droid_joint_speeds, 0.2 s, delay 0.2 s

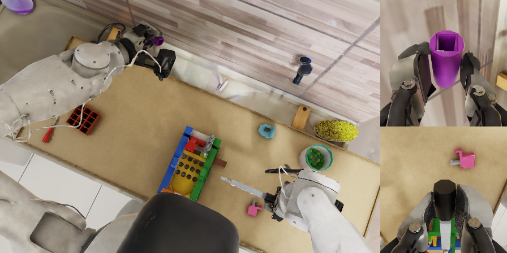R joints -94 51 122 -125 -149 39 -67, 276 -203 158, 0 0 -100, -100 -1 0, 21. L joints 101 56 -97 -112 35 -2 -6, 546 271 201, 78 -18 -60, -59 11 -80, 28. Camera 189 1 1060, 19 8 -98, 40 -91 0

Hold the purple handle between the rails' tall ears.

[0.00, 0.00, 0.00, 0.00, 0.00, 0.00, 0.00, 1.00, 0.02, 0.07, -0.12, -0.01, 0.31, 0.08, 0.29, 1.00]
